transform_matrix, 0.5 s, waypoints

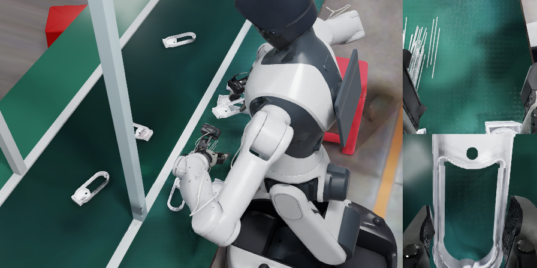R 228 -200 145, 35 51 -79, 82 -57 -1, 61. L 213 64 166, -8 -85 -52, -100 9 0, 86. Camera -171 1147 1670, 24 -58 -78, -92 -38 0
right matrix: 0.452 0.821 0.348 0.228 0.644 -0.570 0.510 -0.200 0.617 -0.006 -0.787 0.145; gripper: 0.061
left matrix: -0.044 -0.996 -0.076 0.213 -0.518 0.088 -0.851 0.064 0.855 0.002 -0.519 0.166; gripper: 0.086

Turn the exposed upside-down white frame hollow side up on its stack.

right matrix: 0.668 0.571 0.478 0.230 0.455 -0.821 0.345 -0.215 0.589 -0.013 -0.808 0.116; gripper: 0.020
left matrix: -0.041 -0.998 -0.051 0.193 -0.737 0.064 -0.673 0.122 0.675 0.010 -0.738 0.130; gripper: 0.087
